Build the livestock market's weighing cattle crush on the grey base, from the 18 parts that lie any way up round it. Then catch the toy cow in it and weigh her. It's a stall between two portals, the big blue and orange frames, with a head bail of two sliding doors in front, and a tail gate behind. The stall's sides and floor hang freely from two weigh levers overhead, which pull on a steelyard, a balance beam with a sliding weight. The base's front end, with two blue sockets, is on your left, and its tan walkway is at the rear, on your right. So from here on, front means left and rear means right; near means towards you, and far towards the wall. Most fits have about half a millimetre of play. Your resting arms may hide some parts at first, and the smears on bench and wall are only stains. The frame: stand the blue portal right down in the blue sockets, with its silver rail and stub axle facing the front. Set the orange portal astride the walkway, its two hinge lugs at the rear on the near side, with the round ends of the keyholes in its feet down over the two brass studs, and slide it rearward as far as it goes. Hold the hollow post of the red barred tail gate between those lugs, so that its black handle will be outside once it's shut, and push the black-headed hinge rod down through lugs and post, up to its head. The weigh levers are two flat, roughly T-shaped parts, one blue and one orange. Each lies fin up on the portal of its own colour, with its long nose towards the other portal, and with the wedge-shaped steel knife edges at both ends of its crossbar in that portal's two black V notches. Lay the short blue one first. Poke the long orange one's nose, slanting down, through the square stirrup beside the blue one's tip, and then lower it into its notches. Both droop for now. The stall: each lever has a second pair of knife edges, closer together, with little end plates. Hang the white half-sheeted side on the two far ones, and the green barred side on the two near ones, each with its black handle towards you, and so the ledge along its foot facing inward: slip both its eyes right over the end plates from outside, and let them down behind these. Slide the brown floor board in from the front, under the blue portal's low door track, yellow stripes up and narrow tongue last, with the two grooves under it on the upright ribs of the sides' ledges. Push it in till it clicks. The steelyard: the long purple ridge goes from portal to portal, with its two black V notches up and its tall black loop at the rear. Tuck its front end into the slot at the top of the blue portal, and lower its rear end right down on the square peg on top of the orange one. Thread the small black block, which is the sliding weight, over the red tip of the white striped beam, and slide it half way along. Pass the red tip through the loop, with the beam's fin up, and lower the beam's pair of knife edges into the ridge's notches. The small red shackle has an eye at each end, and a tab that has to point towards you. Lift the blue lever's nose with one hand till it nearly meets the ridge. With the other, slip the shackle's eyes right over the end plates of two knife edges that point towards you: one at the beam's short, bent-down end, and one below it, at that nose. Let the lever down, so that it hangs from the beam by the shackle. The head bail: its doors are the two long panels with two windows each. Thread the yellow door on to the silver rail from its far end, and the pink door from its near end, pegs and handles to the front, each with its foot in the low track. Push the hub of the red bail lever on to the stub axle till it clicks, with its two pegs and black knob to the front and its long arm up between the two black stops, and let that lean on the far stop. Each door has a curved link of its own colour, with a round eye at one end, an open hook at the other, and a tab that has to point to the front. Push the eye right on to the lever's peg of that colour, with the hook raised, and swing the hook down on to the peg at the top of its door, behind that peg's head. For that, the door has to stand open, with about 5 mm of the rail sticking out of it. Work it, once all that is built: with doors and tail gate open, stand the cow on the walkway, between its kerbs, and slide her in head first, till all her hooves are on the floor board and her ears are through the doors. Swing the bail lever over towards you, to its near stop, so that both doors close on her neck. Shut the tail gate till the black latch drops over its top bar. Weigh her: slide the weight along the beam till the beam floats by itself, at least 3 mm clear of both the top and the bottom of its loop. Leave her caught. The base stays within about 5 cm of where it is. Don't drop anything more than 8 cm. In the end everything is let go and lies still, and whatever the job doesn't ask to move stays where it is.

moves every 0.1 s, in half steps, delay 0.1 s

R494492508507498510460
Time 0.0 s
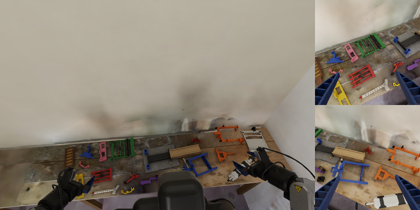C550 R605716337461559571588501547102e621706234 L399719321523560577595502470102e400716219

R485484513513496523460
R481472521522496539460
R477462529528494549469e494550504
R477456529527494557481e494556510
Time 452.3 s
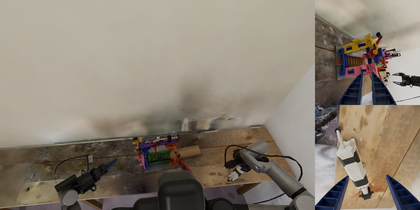C550 R620762346513598517465488593069e628679272 L431738346566529569548412491014e407757252

R531530490501486476500 L490486498540514544500
R528530491501486476500e496490502 L492488498540516546500
R522530493503486478500e496490504 L492490500540516546500
R520528493503488480500 L494490500540516546500
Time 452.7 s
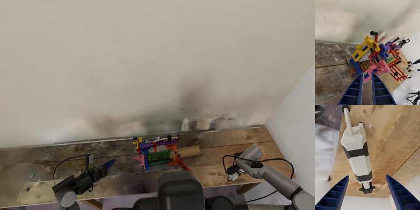C550 R628767345528594522454494588069e627678272 L429736345564531570571440462014e407758254

R516526493501488482500 L494490500540516546500
R512522497501488486500 L496492500538516546500e494494496
R508520498501490488500 L496494500536516544500e492492492
R508516498502494490500 L498498498526512533500
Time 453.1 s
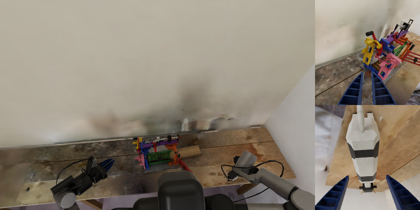C550 R632772345538589526446498584069e627678273 L428735345562531572578482440014e407758255

R504514498500494492500 L498498498519508525500
R500508498 L500498500509504512500
R498504500
hold
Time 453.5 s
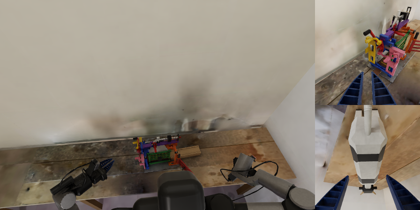C550 R633774345541587528443500582069e627678274 L427734345561533572576500435014e407757255

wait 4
R508516506
R515532513
R519540511
R519538511
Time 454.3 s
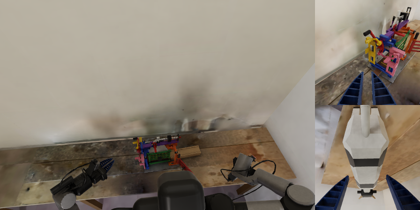C550 R634778347541587529443500582069e628679277 L427734345561532572576500435014e407757255

R514530507
R510520504
R506510502
R504504500
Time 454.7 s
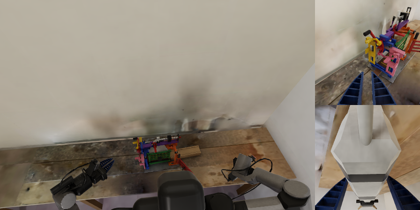C550 R637783348541587528443500582069e628681281 L427734345561532572576500435014e407757255

hold
hold
hold
R500500502502500502460
R500500500502500502460
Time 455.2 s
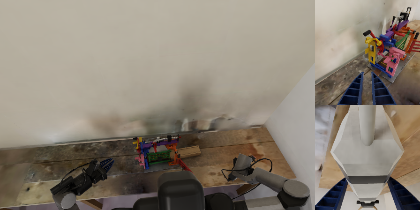C550 R637784349541587528443500582062e628681281 L427734345561532572576500435014e407757255

R504498498500500500460
R502498500500500500460
R502498500500502500460
R502498500500500500460
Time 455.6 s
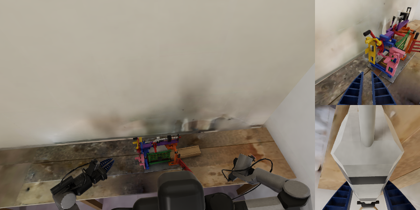C550 R637784348540587528443500582046e628681281 L427734345561532572576500435014e407757255

hold
hold
hold
hold
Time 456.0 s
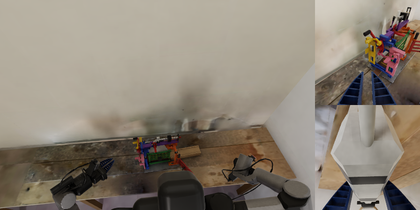C550 R637784348540587528443500582046e628681280 L427734345561532572576500435014e407757255

R500480502
R500462502
R492458506505510514490
R484464505507518528490
R481460511510526539490
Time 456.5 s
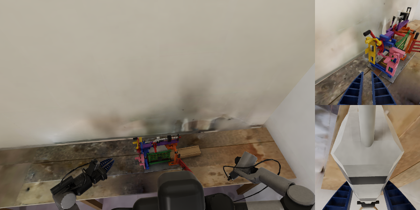C550 R635778348535590527447495585046e628679275 L427734345561532572576500435014e407757255

R477460513514532549490
R477462513519532551490
R479466511521534551490
R478474505521536553490
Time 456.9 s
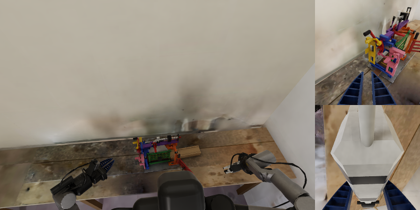C550 R629771349507595531473472592046e627677266 L427734345561532572576500435014e407757255

R482478505523536551490
R484482503524536549490
R482486503525536551490
R482490503525536551490
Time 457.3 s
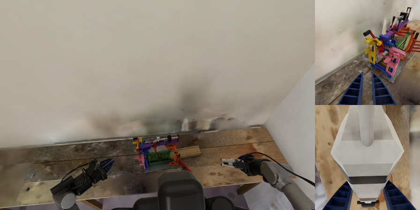C550 R624767350481586548512454588046e626680255 L427734345561532572576500435014e407757255

R484492501523536551490
R484492503525536551490
R486494503525536551490
R486496503523536553490
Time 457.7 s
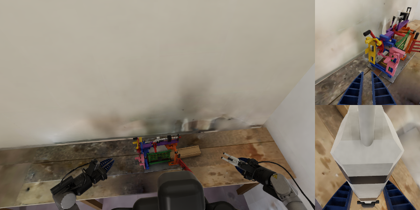C550 R620765349468566568551451571046e624692242 L427734345561532572576500435014e407757255

R486498505523538553490
R486498505523538553490
R480496505521536555490
R482494505519538555490
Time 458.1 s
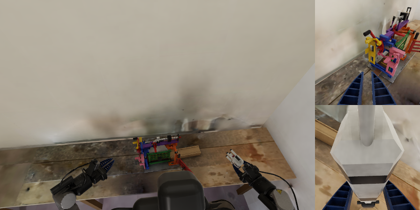C550 R619765350469541586583468545046e618709231 L427734345561532572576500435014e407757255

R482492505517538555490
R478492507513536555490
R478494509511536555490
R476496509509536555490
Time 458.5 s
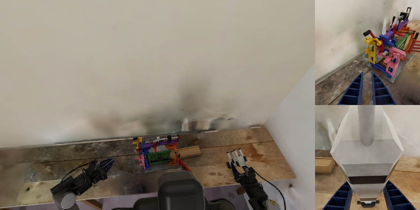C550 R617765350484522596599501516046e608723223 L427734345561532572576500435014e407757255

R476500509507538554490
R477502511503536554490
R479504513501534556490
R485512519497534556490
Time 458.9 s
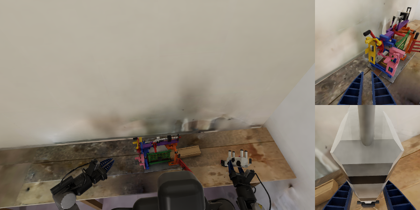C550 R615767352506517598591540487046e599731220 L427734345561532572576500435014e407757255

R489516523495532556490
R495518530491530556490
R500520536487528555490
R498514544483524553490
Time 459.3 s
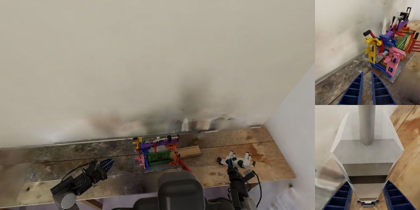C550 R617774355523531592559571462046e601736224 L427734345561532572576500435014e407757255

R498508546481522553490
R488488543478518549490
R478478539474518549490
R461462528472512547490
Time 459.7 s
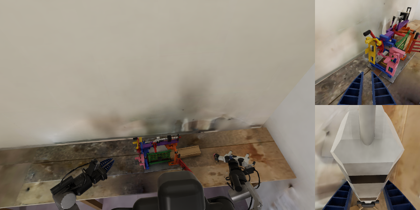C550 R616778361521558579516578439046e616732239 L427734345561532572576500435014e407757255

R449456517470510547490
R446456507466506544490
R442458503464504544490
R450464505462500544490
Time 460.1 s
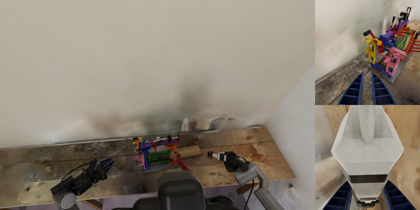C550 R604773362500581558484558420046e628719258 L427734345561532572576500435014e407757255

R456474508462496544490
R467484514464496538490
R473492517466494534490
R479494519466490530490
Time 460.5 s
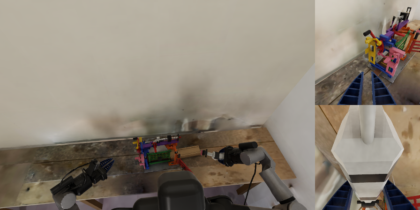C550 R594770362470590532473525407046e631708275 L427734345561532572576500435014e407757255

R481494519466488530490
R468488534479494519490
R448480545492496510490
R407470553500496506490
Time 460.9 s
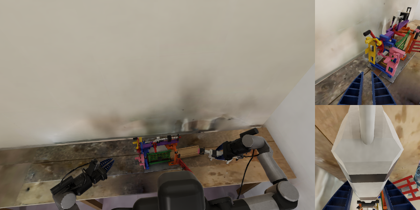C550 R588769366453588512477501403046e628706292 L427734345561532572576500435014e407757255

R385466560
R370470540504494502490
R371478518502494502490
R400496507
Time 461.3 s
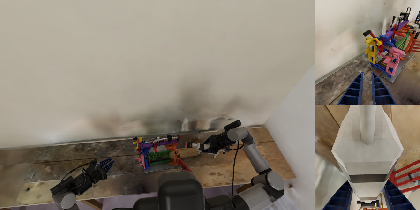C550 R567765375452587511476500403046e623712305 L427734345561532572576500435014e407757255

R428506506
R464506504
R484498499
R498496500
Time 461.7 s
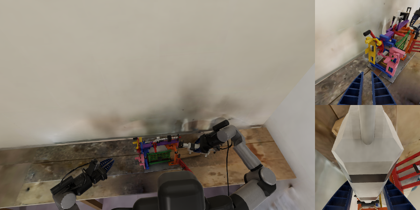C550 R555766376452587511478500402046e618716311 L427734345561532572576500435014e407757255

R498496500
R498496500
R498496500
R498496500
R498498500
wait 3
R480506503500488500490
R462512506500476500490
R447514509500470500490
R445514511500470500490
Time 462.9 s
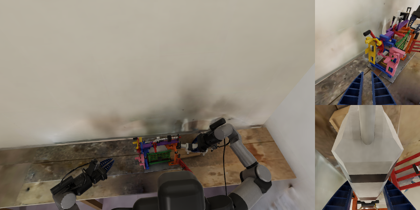C550 R549767377451587505490500400046e614718315 L427734345561532572576500435014e407757255

R440512507498476500490
R440510503498482500490
R440506501500482500490
R442506499500482500490
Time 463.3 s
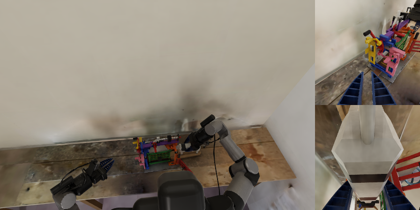C550 R538769378451587497507500400046e604721324 L427734345561532572576500435014e407757255

R446508497500486500490
R450512497498490500490
R472508497
R490504498e498492504
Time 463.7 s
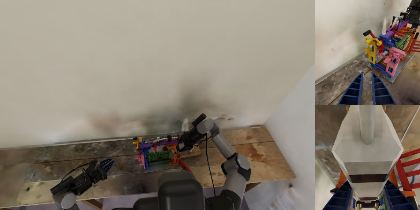C550 R527771378451587492516500401046e597722329 L427734345561532572576500435014e407757255

Re506490500
R504502500
hold
R500504500
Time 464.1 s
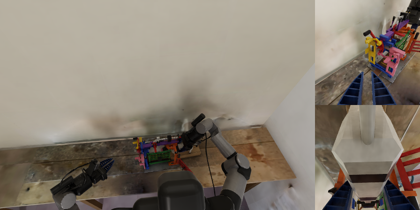C550 R527771378451587492516500401046e597721329 L427734345561532572576500435014e407757255

R500508500
R500510500
R500508500
R498508500
R498510498
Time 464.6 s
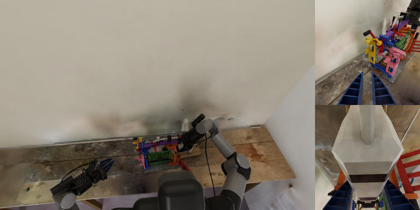C550 R527772378451587492516500401046e596721329 L427734345561532572576500435014e407757255

R498510498
R500508498
R498504498
R498504498
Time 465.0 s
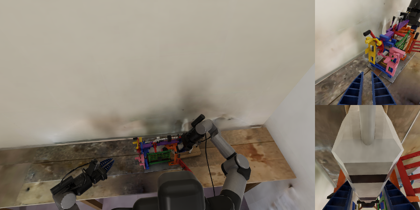C550 R527773378451587492516500401046e596722329 L427734345561532572576500435014e407757255

R498504498
R498504498
hold
hold
R500500500
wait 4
R500500500500500500514
R500500500500500500514
R500500500500500500512
hold
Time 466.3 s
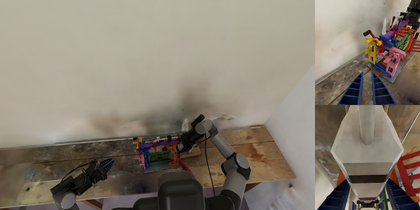C550 R526773378451587492516500401058e596722329 L427734345561532572576500435014e407757255

hold
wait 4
R506492500
R510484501
R520466505
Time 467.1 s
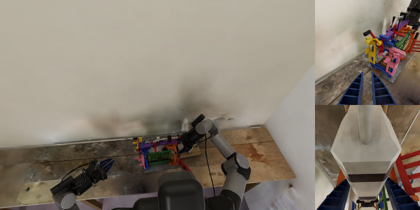C550 R527772378451587492516500401059e597721329 L427734345561532572576500435014e407757255

R526454505
R526454507
R524460507
R514478505
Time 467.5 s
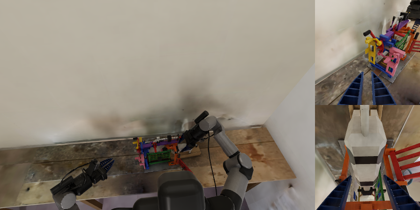C550 R532764378451587491517500401059e598718329 L427734345561532572576500435014e407757255

R506492504
hold
hold
R506494508508502496471
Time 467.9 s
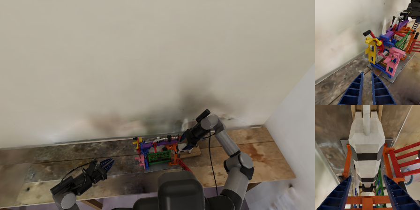C550 R533762379451587492516500401059e599716329 L427734345561532572576500435014e407757255

R511488517514502491471
R518484533531502482484
R524482547547502474500
R532476546554496471500
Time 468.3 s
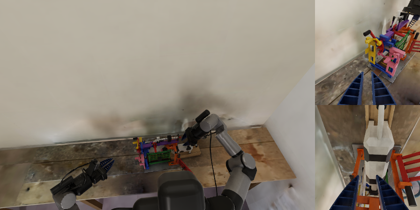C550 R536760385460591508514515402031e602714328 L427734345561532572576500435014e407757255

R538474544556492471500
R542470542556490471500
R542468536554486469500
R544466534552482467500
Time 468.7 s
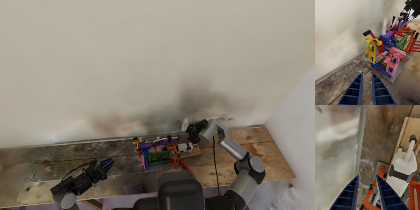C550 R544754396478587545526549417031e609709322 L427734345561532572576500435014e407757255

R545464530550480466500
R545466526548476468500
R543468524548474466500
R545470520546472466500
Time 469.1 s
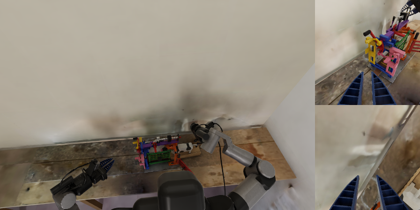C550 R554745403488568573552567446031e617706314 L427734345561532572576500435014e407757255

R539474514540470466500
R539478512538468464500
R536484508538466464500
R534494504536464464500e527476441
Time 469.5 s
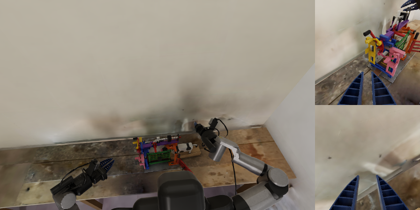C550 R561737408483545588577562484031e624701303 L427734345561532572576500435014e407757255

R528502499530462463500
R528510497528462463500
R528516493526462461500
R523532487522458463500
